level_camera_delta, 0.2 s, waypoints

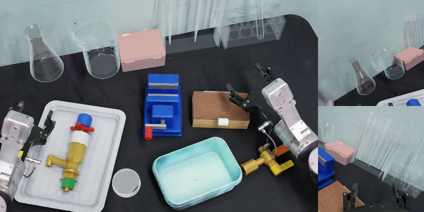R 193 734 526, -46 12 88, 81 -34 48, 69. L -263 738 442, 10 25 96, 93 32 -18, 55. Camera 852, 0 85 53, 100 0 0

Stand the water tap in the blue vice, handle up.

L516505491468499496499
